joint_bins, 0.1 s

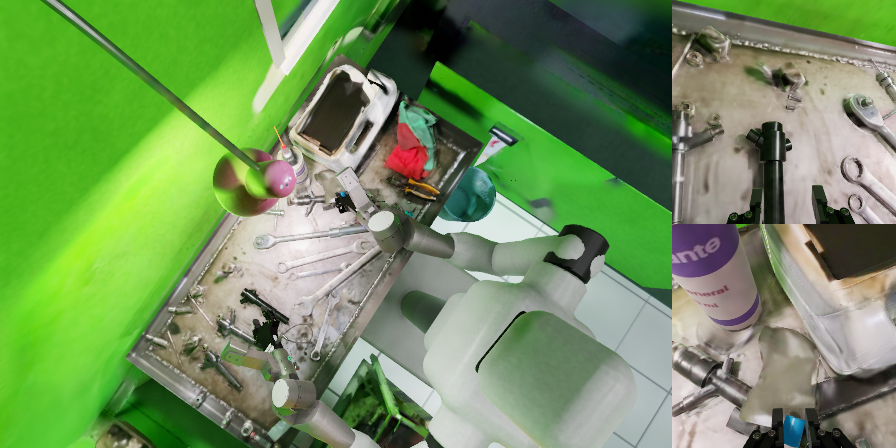R joints 4 -2 -22 -106 49 48 -71, 463 -134 64, 62 -15 -77, -34 -94 -9, 17. L joints 10 33 -5 -118 -73 57 27, 447 279 98, 68 -24 -69, -1 -94 33, 39. Camera 358 28 1212, 6 -7 -100, -82 -57 -1

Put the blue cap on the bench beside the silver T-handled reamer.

133 129 124 132 128 130 133 0 128 128 128 128 128 128 128 147
